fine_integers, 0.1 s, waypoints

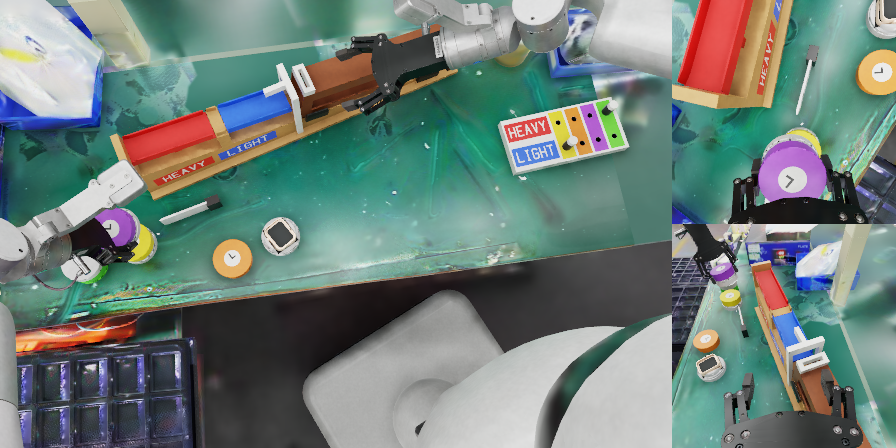R 504 -94 194, 39 82 -42, 90 -43 -1, 70. L 519 300 112, 20 -34 -92, -98 -14 -16, 61. Camera 192 124 948, 19 -12 -97, -53 -85 0
50418,-9436,19405,-19019,-11957,-12120,6987,51894,29996,11171,22104,-19745,5705,6103

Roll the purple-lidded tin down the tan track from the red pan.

50383,-9502,19416,-19015,-11966,-12128,7057,51894,29996,13171,22531,-18562,8135,5096
